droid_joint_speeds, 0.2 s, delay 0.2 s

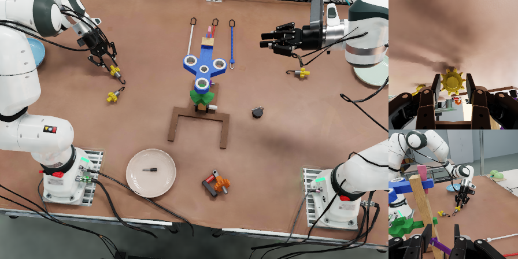R joints 29 -31 -2 -152 88 128 -106, 363 -165 412, 11 94 -32, 97 -18 -17, 37. L joints 2 39 5 -107 -33 107 -16, 478 452 32, -47 -51 -72, 68 -73 7, 40. Camera -283 21 1153, 39 2 -92, 8 -100 1

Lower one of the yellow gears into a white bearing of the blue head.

[0.00, 0.00, 0.00, 0.00, 0.00, 0.00, 0.00, 0.59, 0.00, 0.00, 0.00, 0.00, 0.00, 0.00, 0.00, 0.55]
